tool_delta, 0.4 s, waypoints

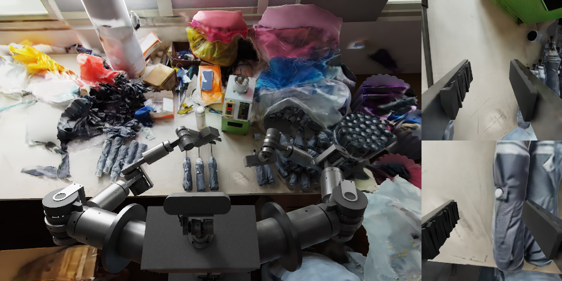R 233 1329 595, -4 98 22, 99 1 13, 62. L 10 1305 739, 61 76 22, 76 -64 9, 36. Camera 1422, -2 87 50, 100 2 0

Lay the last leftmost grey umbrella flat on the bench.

R487530498499499500499 L500500500500500500499
